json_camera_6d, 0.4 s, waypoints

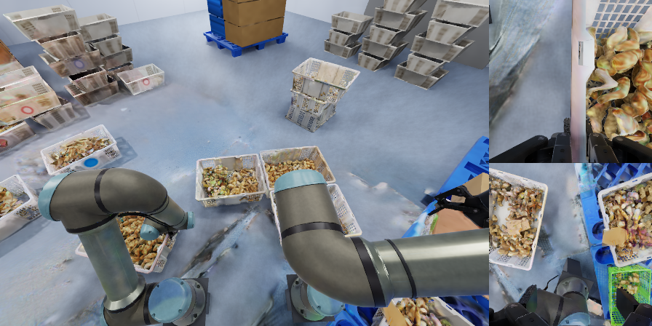R 535 176 486, -18 67 72, 37 72 -58, 88. L -428 417 1053, -4 78 63, -98 -16 13, 15. Camera 1238, -1 -63 -78
{"right": {"position": [0.535, 0.176, 0.486], "rotation": [0.913, -0.160, 0.376, 0.367, 0.725, -0.583], "gripper": 0.088}, "left": {"position": [-0.428, 0.417, 1.053], "rotation": [-0.208, 0.609, -0.765, -0.977, -0.165, 0.135], "gripper": 0.015}}

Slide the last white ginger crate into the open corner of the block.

{"right": {"position": [0.534, 0.176, 0.486], "rotation": [0.913, -0.161, 0.375, 0.368, 0.725, -0.583], "gripper": 0.087}, "left": {"position": [-0.415, 0.415, 1.051], "rotation": [-0.210, 0.615, -0.760, -0.977, -0.164, 0.137], "gripper": 0.000}}
